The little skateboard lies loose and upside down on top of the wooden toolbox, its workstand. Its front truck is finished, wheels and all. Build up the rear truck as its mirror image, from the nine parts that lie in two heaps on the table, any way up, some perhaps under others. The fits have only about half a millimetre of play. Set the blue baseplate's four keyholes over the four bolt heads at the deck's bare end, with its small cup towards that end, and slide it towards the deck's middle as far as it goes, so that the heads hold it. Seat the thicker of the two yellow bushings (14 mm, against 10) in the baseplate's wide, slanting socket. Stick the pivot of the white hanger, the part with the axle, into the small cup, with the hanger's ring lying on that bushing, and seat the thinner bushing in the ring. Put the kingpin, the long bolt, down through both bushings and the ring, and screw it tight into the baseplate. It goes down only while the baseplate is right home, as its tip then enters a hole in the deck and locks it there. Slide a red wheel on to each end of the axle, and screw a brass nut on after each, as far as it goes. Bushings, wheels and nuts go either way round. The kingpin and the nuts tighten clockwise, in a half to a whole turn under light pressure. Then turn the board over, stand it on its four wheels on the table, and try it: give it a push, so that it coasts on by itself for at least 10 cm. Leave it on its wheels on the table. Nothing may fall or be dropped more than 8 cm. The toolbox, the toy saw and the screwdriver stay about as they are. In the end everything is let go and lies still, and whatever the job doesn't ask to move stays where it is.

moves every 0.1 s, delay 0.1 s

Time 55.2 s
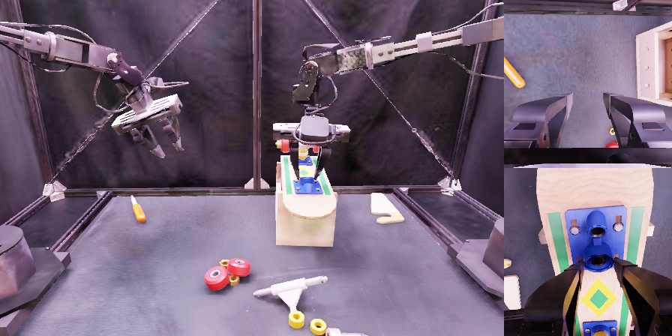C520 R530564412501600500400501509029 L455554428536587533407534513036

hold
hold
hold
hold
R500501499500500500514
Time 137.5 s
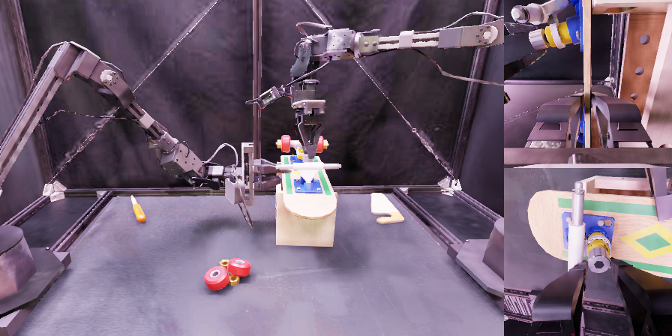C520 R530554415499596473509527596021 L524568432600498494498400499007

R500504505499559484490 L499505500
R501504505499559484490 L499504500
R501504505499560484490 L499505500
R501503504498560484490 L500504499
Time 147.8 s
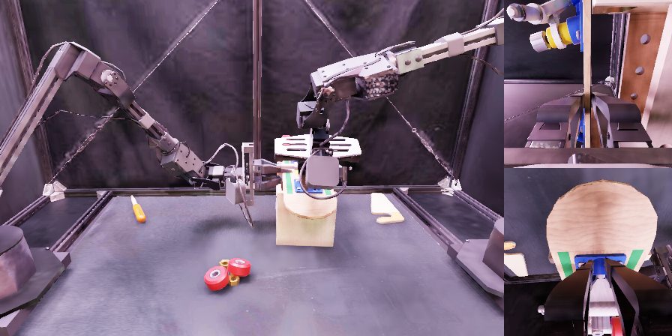C520 R530565402505593537400503506009 L524568432600498494498400499007

R499497504 L499504499
R499497504 L499504499
R499497504 L499503499
R499497503 L499504499
R499497503 L499504499
R499498502 L499504498
R499498502 L499504498
R499498501 L499503498
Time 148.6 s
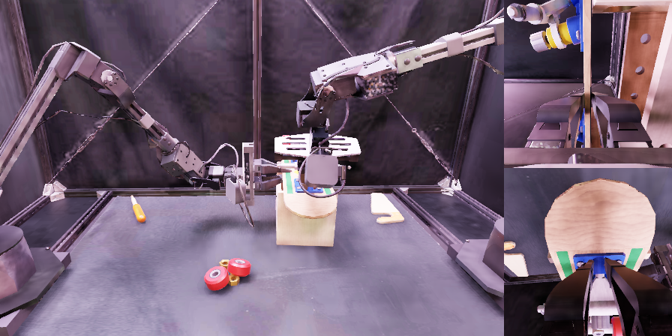C520 R530565403505593537400503507009 L524568432600498495498400499007

L499504498
L498504497
L498505497
L499503498
L499502498
L499504498
L499503498
L499504498
R499497494 L499504498
R499494490 L498504497
R497489482 L499504498
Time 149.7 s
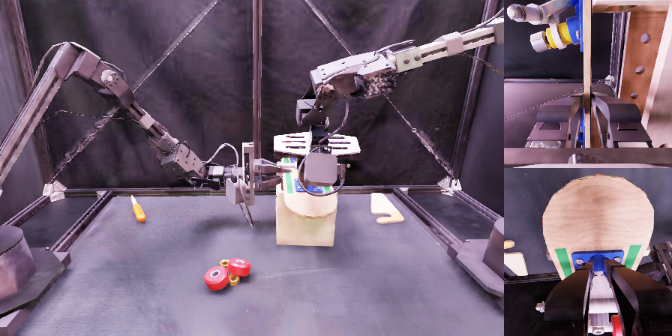C520 R530564404505593537400502507009 L525568432600498495498400499007

R496485473 L499502498
R494481474493492497500 L499504498
R494477478487486493500 L499503498
R496473500477477491525 L499504498
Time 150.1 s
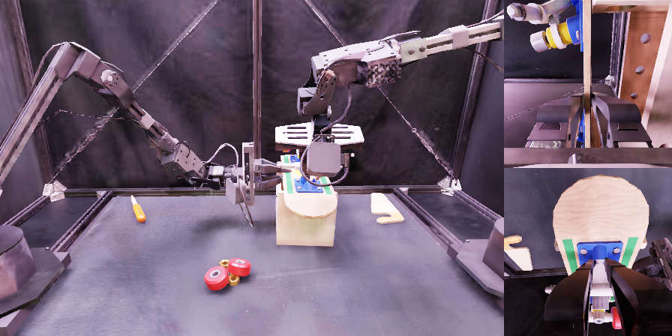C520 R531558400507593535400506504009 L525568432600498495498400499007

R499472518470470490525 L499503498
R501478534467465495514 L498504498
R500484537465462501500 L499504498
R497494531468462509500 L499503498
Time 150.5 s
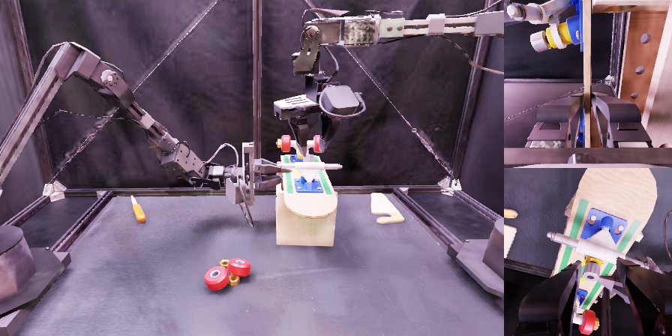C520 R532548411509599507408511463033 L525568432600498495498400499007

R496502523471464514500 L499503498
R493508509480473513500 L499503498
R491510498486482509500 L499504498
R489508490492490505500 L498504498
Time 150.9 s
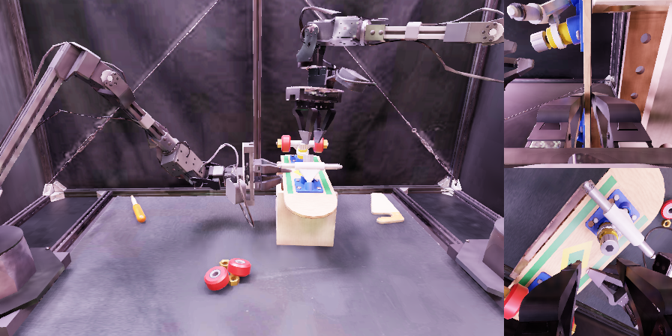C520 R533548423500598481429487431033 L525568432600498495498400499007

R489506489495495502500 L498504498
R491504489497497501500 L498504498
R491504489498497501500 L499504498
R492503489498497501500 L499503498
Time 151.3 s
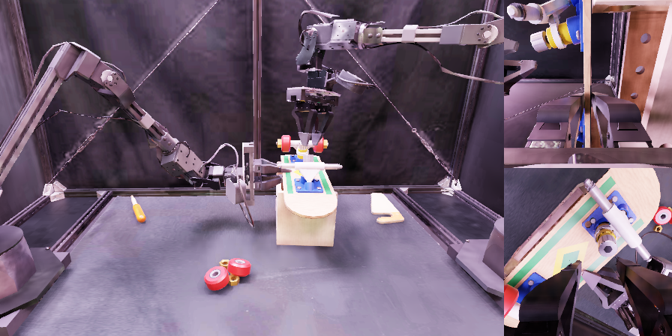C520 R532549422499597477432483429033 L525568432600498495498400499007

R492504489497497500500 L498504497
R493504491498497500500 L499504498
R495502492 L499503498
R496500495 L499503498
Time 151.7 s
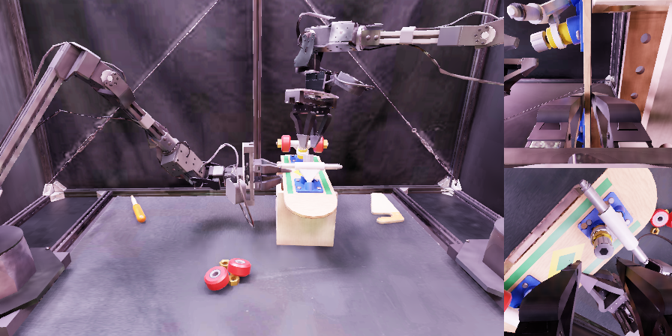C520 R531550421499597475433481428033 L525568432600498495498400499007

R498500497 L498504498
L498504498
L498504498
L499504498
L499503498
R500502499 L499503498
R499504498 L499503498
R499509496 L498504498
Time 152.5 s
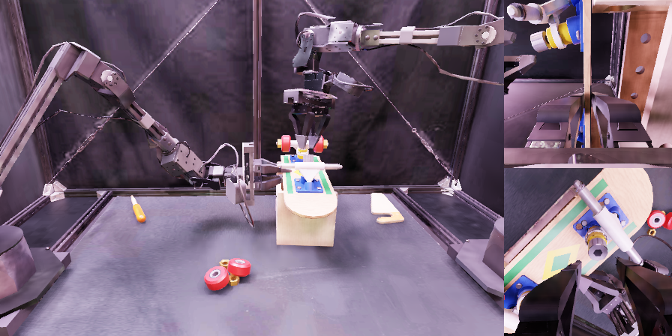C520 R530550420499597475434481427033 L525568432600498495498400499007

R499512495 L499503498
R500512495 L498504498
R501511495 L499503498
R502508496 L499503498
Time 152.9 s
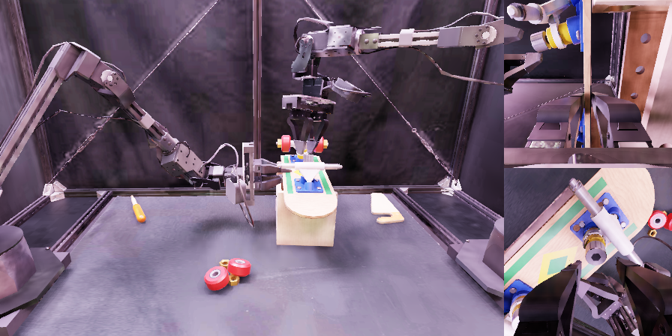C520 R529552419498597476434481427033 L525568432600498495498400499007

R502505497 L499503498
R502503498 L498504498
R502502498 L499504498
R502501498 L498504498
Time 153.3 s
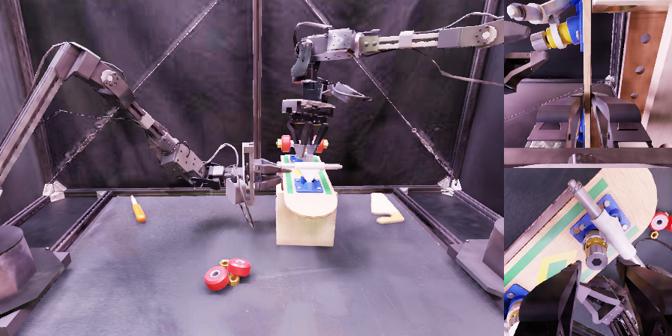C520 R530554418499597475434481427033 L525568432600498495498400499007

R501500498 L498504498
L499504498
L499503498
R501499500500501500466 L499503498
R501499500500501500466 L498504498
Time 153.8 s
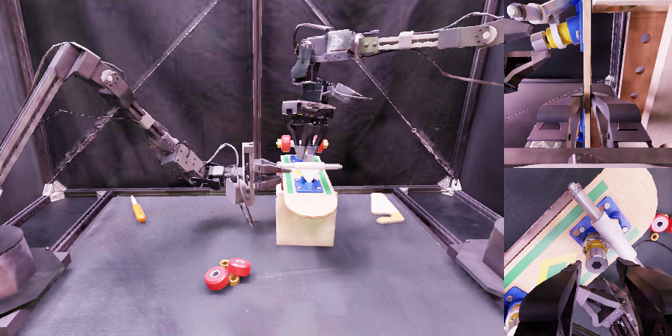C520 R530555418499597475434481427027 L525568432600498495498400499007

R500498501500501500480 L498504498
R500498500500501500480 L499504498
R500498500500500500480 L499503498
R501498501 L498503498
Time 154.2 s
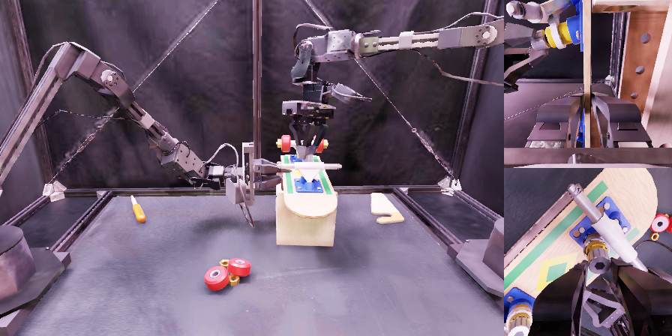C520 R530555418499597475434481428021 L525568432600498495498400499007

R501499501 L499504498
R501500502500505499490 L499504498
R500500504500511498490 L499503498
R501501503500526493490 L498504498
R500501502499538490490 L499503498
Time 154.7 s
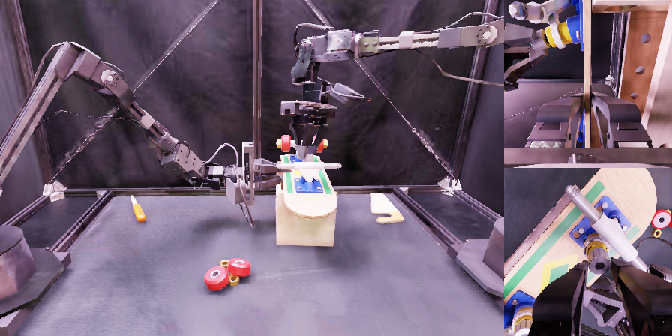C520 R530555418500597475426483435021 L525568432600498495498400499007

R500501502499549487490 L498504498
R500501502499554485490 L498504498
R500501501499556484490 L499504497
R499502501499557484490 L499503498
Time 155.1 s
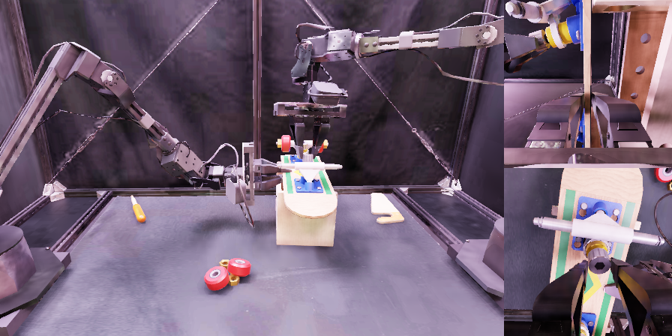C520 R530555418500597474402495483021 L525568432600498495498400499007

R499502501499557484490 L499504498
R499502501499557484490 L499504498
R499502501499556484490 L498504498
R499503501499556484490 L498504498
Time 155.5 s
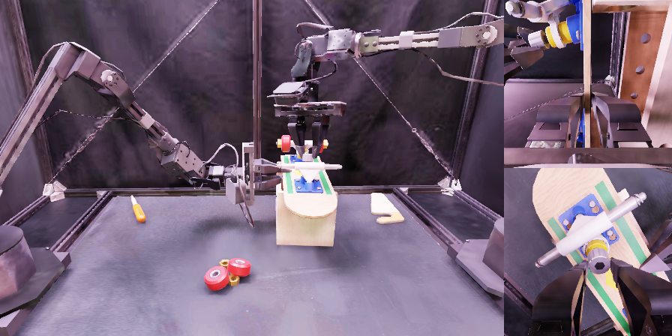C520 R531554417499596474424517563021 L525568432600498495498400499007

R499504501499557484490 L499503498
R498504502499557484490 L499503498
R498504503499557484490 L499503498
R498505502499557485490 L499504498
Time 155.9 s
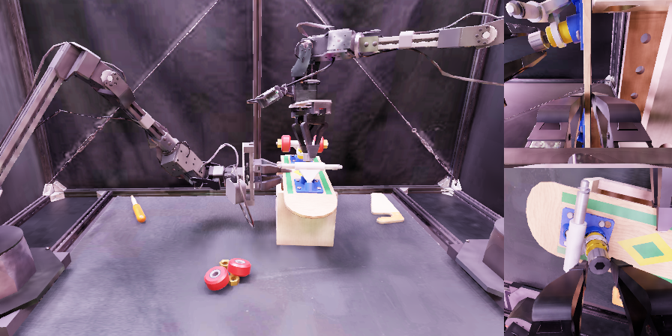C520 R531554416499596473492527596021 L525568432600498495498400499007

R498504503499557485490 L498504498
R499504502499557485490 L498504498
R499505503499557484490 L499503498
R499505503499557485490 L499503498
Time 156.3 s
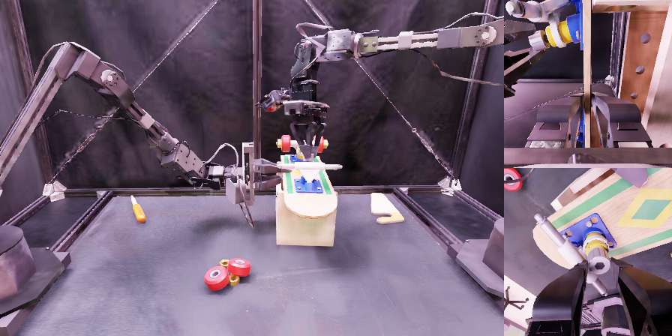C520 R530554416498596473564522574021 L525568432600498495498400499007

R499505503499557484490 L498504498
R499505503499558485490 L499503498
R499505503499557485490 L499503498
R500505503499556485490 L499503497
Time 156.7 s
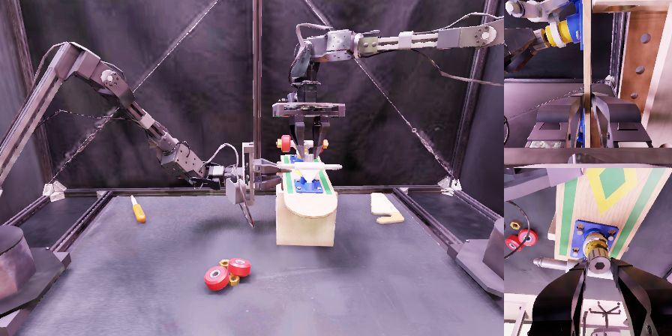C520 R529554416498596474600504509021 L525568432600498495498400499007

R500504503499554485490 L498504498
R500504504499552486490 L499503498
R500503504500548487490 L499503498
R500503504500546488490 L498504498
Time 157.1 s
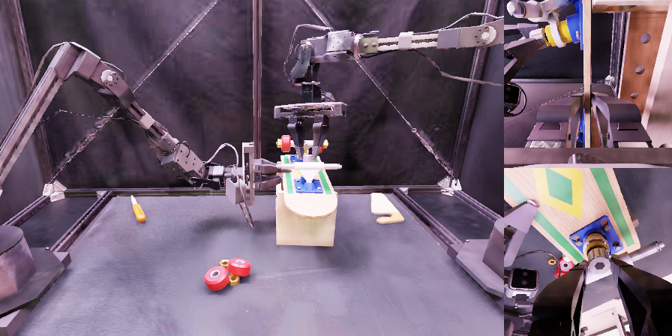C520 R529555416498597474581486443021 L525568432600498495498400499007

R501503503500546488490 L498504498
R501504504500546488490 L499503498
R500502503500543488490 L499504498
R500502503500541489490 L498504498
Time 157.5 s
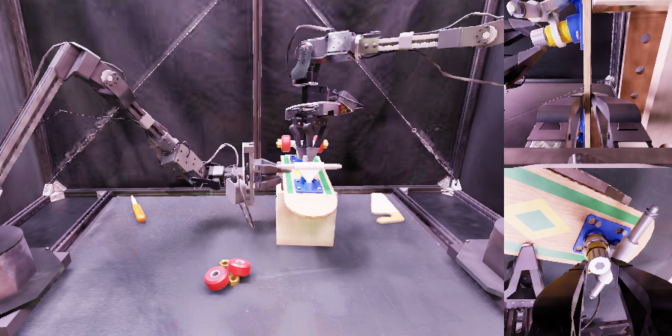C520 R529555417498597474540477411021 L525568432600498495498400499007

R500502502500531492490 L499503498
R500502503500522494490 L499504498
R501502503500511497490 L499503498
R501502503501504499490 L498504498
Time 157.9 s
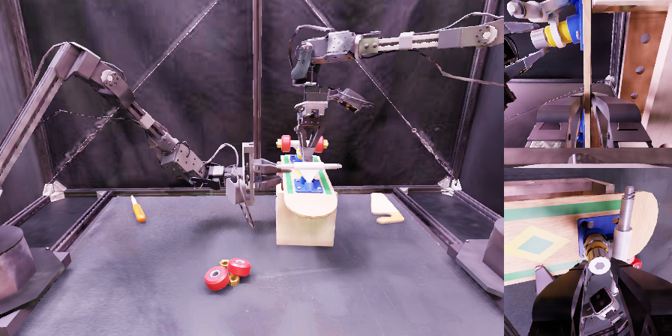C520 R529555417498597474496474403021 L525568432600498495498400499007

R500502503 L499503498
R501502502 L498504498
R501502503 L499503498
R501501503 L499504498
R501501502 L499503498
R501502503 L499503497
R501502502 L498504498
L499503498
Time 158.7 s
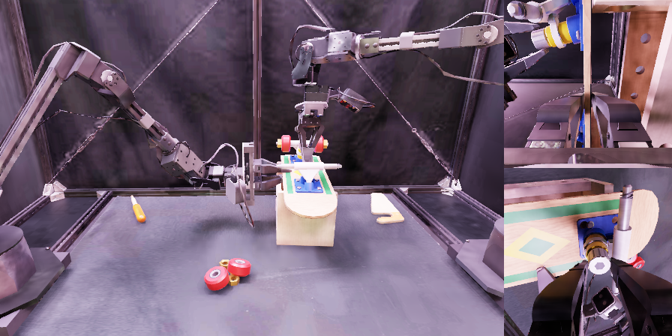C520 R529555417498597475494475403021 L525568432600498495498400499007

L499504498
L499503498
L499503498
L498503498
L498504498
L498504498
R500501501500500499514 L499503498
R500501501500500499512 L499503498
R500501500499500499510 L499503498
R499500498 L498504498
R498498498 L499503498
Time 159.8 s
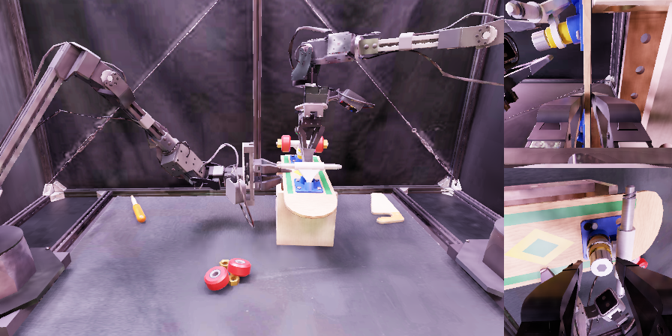C520 R530556418499597476493476403031 L525568432600498495498400499007

R498497499 L499504498
R498498500 L499503498
L498503498
R499498499501497502500 L498504498
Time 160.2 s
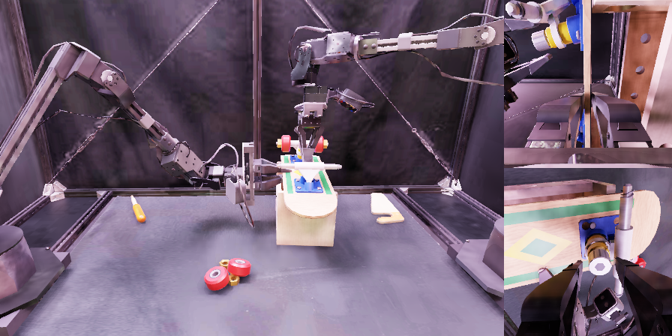C520 R529556418499597475493475403031 L525568432600498495498400499007

R500497500501493503500 L499504498
R500497499501478507500 L499502498
R501496500501465511500 L499503498
R501497500501451514500 L499504498
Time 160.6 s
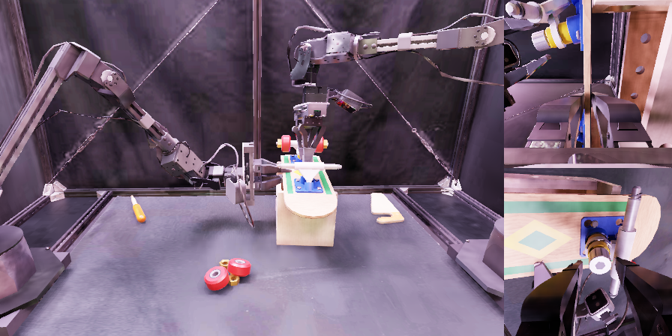C520 R529556418498597475512475404031 L525568432600498495498400499007

R502497500502444516500 L499503498
R501497500502440517500 L498503498
R501498500502439518500 L498504498
R501498500502438518500 L499504498
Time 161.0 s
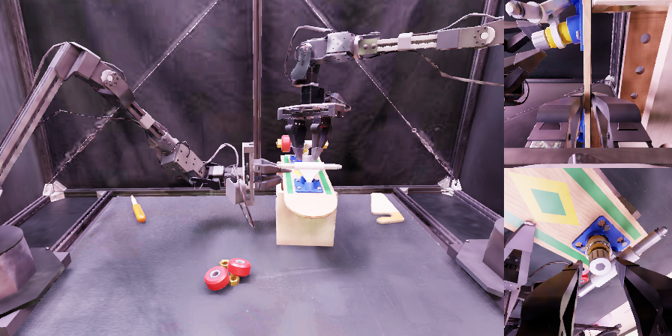C520 R529555417497597474576485437031 L525568432600498495498400499007

R501498501502438517500 L499503498
R501498500502439517500 L499504498
R500498500502438517500 L498504498
R499499500502438517500 L499503498
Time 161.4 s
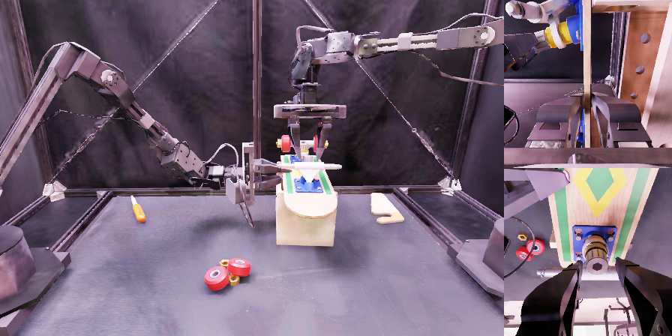C520 R530555417498596473599506512031 L525568432600498495498400499007

R498499500502437518500 L499504498
R498499500501438518500 L499503498
R498499500501438517500 L499503497
R497499500502438518500 L499504497
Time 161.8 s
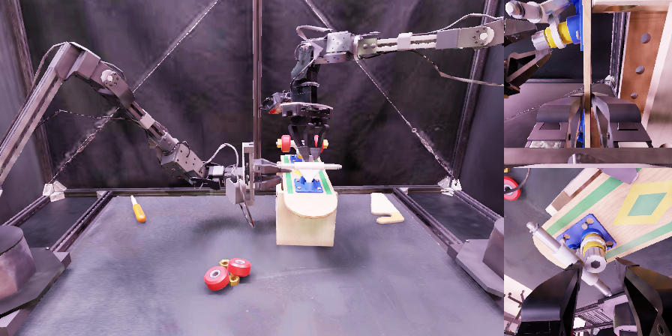C520 R531555416499596472557524578031 L525568432600498495498400499007

R497499500502437518500 L499503498
R497498499502445516500 L499503498
R497498498501453514500 L498504498
R497498497501470509500 L498504498
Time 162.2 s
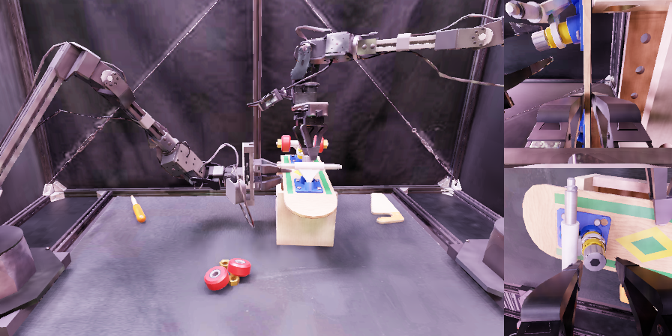C520 R531555417500596472484527595031 L525568432600498495498400499007

R497499497501483506500 L498504498
R497499497501492503500 L499503498
R497499497500496502500 L499502498
R497499496 L499504498
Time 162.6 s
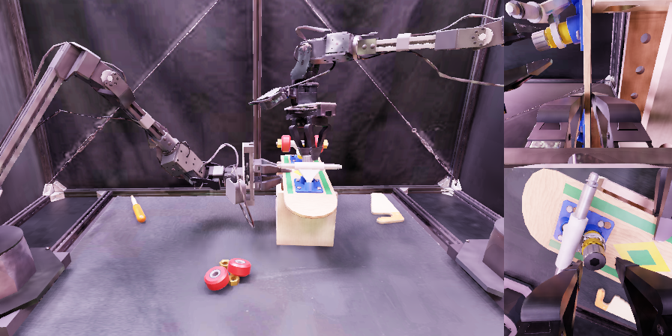C520 R531555418500596473465526590031 L525568432600498495498400499007

R498499496 L499504498
R498498496500498501468 L499503498
R497499496500498501468 L498503498
R498499497500499501480 L498504498
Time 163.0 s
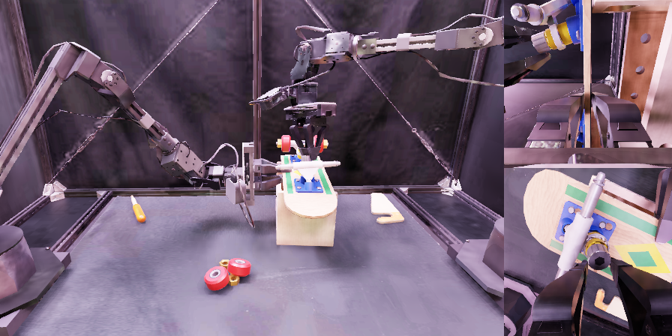C520 R531555417500596472464526590020 L525568432600498495498400499007

R499499498500499501480 L499504498
R498499498501499501480 L499503498
R499499498 L499503497
R499499499 L499503497
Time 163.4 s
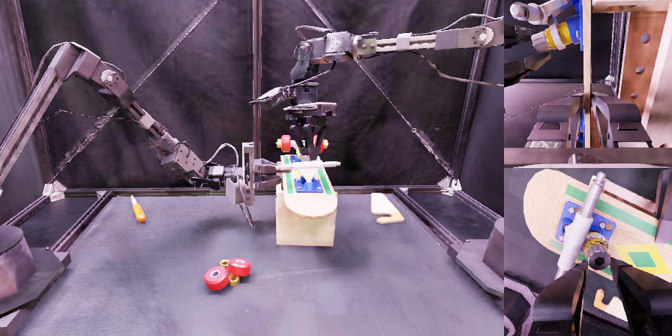C520 R531555417500596473463525589020 L525568432600498495498400499007

R499499499500501500490 L499504498
R499500498500503500490 L499503498
R499500499499514496490 L499503498
R499501499499525493490 L498503498
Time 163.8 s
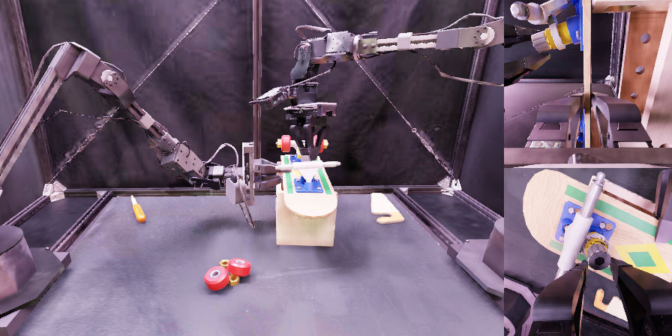C520 R531555417500596473466525591020 L525568432600498495498400499007

R499501500499541489490 L499503498
R499503500498552486490 L499504497
R499502500498558485490 L499504498
R500502501498560484490 L499503497
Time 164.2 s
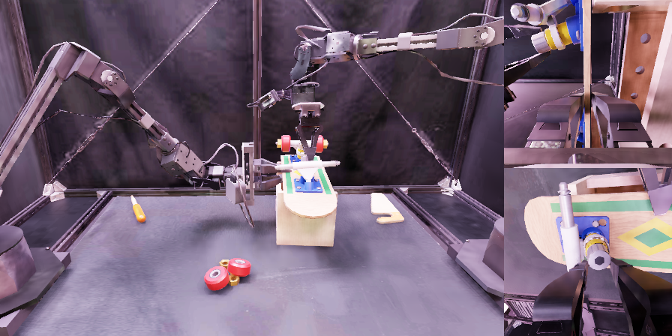C520 R531555416499596473510527596020 L524568432600498495498400499007

R500503503498561484490 L500503497
R501502504499561483490 L499504498
R501502505499562483490 L499504497
R502503506499562483490 L499503497
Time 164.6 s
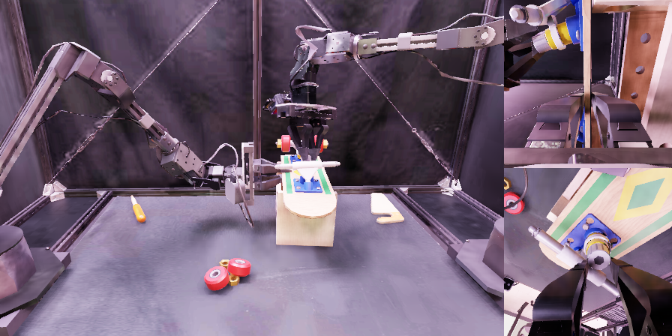C520 R529555415498596472584517552020 L524568432600498494498400499007

R502503506499561484490 L500504498
R503503507499561484490 L500502498
R503503507499558484490 L500504497
R503503507499555485490 L499504497
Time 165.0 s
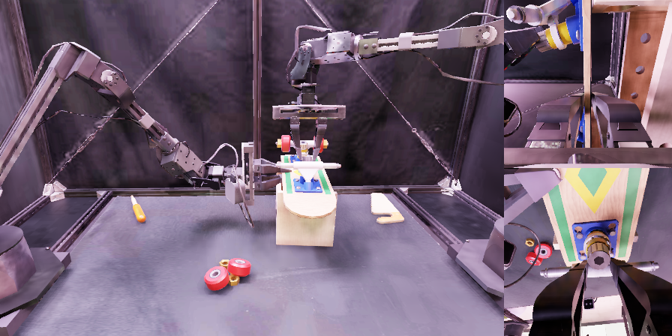C520 R528555415497596473599500488020 L524568432600498494498400499007

R504503508500552485490 L499504498
R505503507500551485490 L500503498
R506503507499550485490 L500503498
R507503507499549485483 L499503497
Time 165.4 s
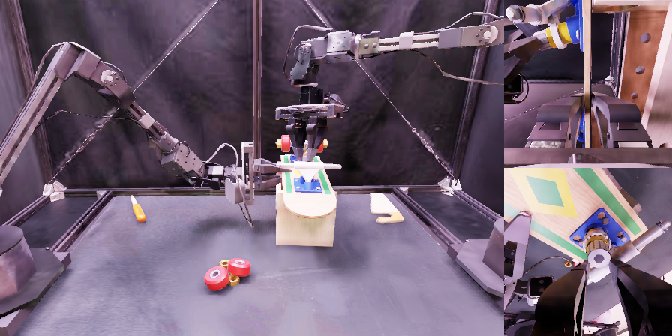C520 R527555415495596474564483425017 L524568432600498494498400499007

R508504507499546485485 L499504497
R510504507499544485488 L499504498
R511505508499534487500 L499504498
R512505508499525489500 L499502498
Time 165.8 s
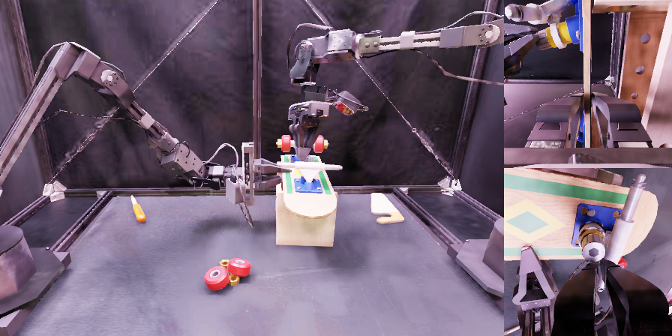C520 R526555415494597475513476404000 L524568432600498494498400499007

R512505507500514492500 L499503498
R512505507500507493500 L499503498
R512505507500503494500 L499503498
R513505508500503494500 L499504498
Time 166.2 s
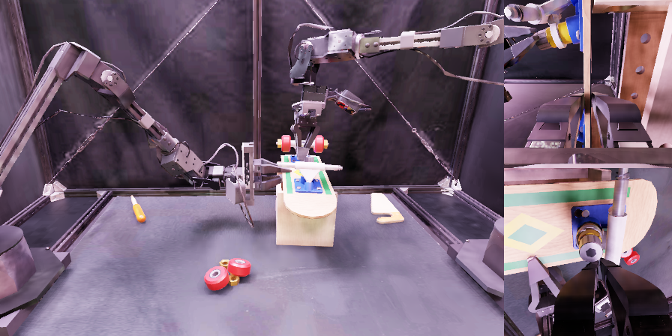C520 R526555416494597475498475403000 L524568432600498494498400499007

R513505507500503495500 L499503498
R513505507500503495500 L499503498
R512505507500503495500 L499503498
R512505507500503495500 L499504498
R512505507500502495500 L499504498
R512505507500502495500 L499504498
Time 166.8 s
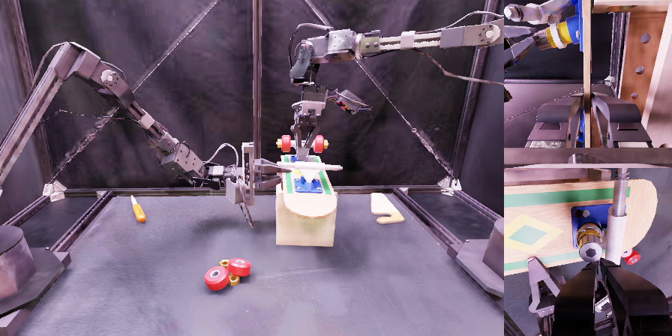C520 R526555416494597475497475403000 L524568432600498494498400499007

R512505507500502495500 L499504498
R512504507500502495500 L499503498
R512505507500502495500 L499503498
R512505507500502495500 L499504499
R512505507500502495500 L499503499
R512505507500502495500 L499503499
R512505507500502495532 L499503499
R512505507500502495532 L499503499
R512505509500502495523 L499502499
R511506511500503496505 L499504498
R509504510500503497500 L499503498
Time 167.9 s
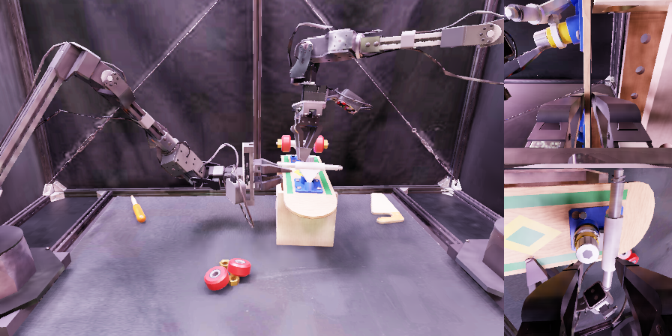C520 R526555415495597475498475403031 L525568432600498494498400499007

R508504509500502497500 L499504498
R504502507 L499503499
R498501500500500500500 L499503499
R494500498500500502500 L499503499
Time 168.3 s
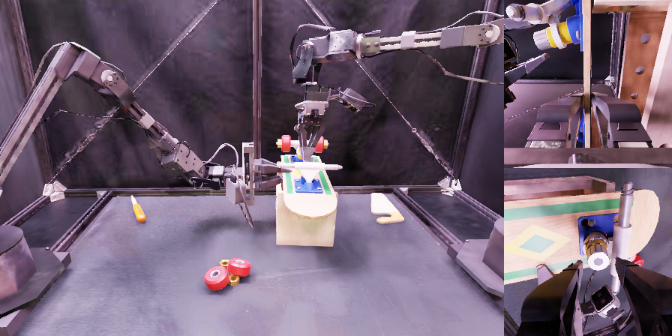C520 R529555417497597475496475403031 L525568432600498494498400499007

R492498498 L499503498
R493498496500496503500 L499503499
R492496495500493505500 L499503499
R494496493500477509500 L499503498
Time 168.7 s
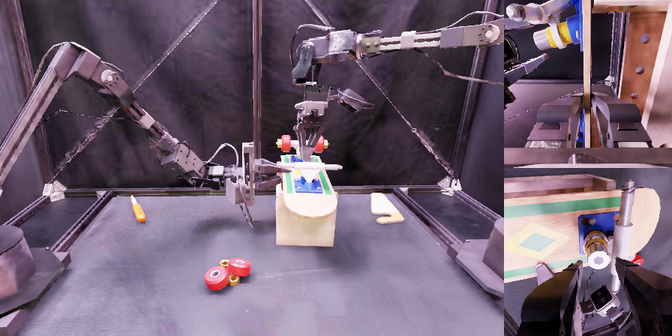C520 R528555417496597475496475403031 L525568432600498494498400499007

R496497491501464511500 L499503498
R500497491502451514500 L499503498
R503496492502443517500 L499504499
R505496493502439517500 L499503499
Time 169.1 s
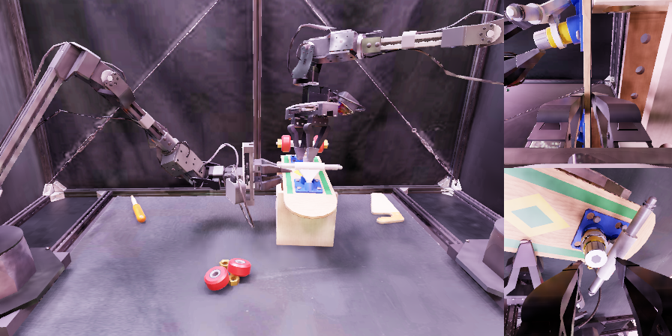C520 R528555415495596474547479414031 L524568432600498494498400499007

R506496495502439517500 L499504499
R506498498502444516500 L499503499
R506498500502449515500 L499503498
R502500504502465510500 L499503499
